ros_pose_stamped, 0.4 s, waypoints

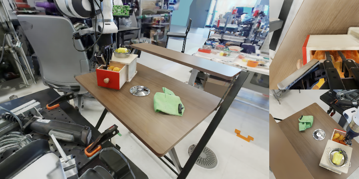R 550 192 89, 0 0 -100, 87 49 0, 18. Camera 184 -369 355, 62 60 -51, 72 -70 4
pose: {position: {x: 0.5505, y: 0.1924, z: 0.0890}, orientation: {x: 0.503, y: 0.864, z: 0.000, w: 0.002}}
gripper: {position: 0.0175}

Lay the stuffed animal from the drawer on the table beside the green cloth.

pose: {position: {x: 0.5467, y: 0.1848, z: 0.1593}, orientation: {x: 0.497, y: 0.868, z: -0.001, w: -0.001}}
gripper: {position: 0.0004}
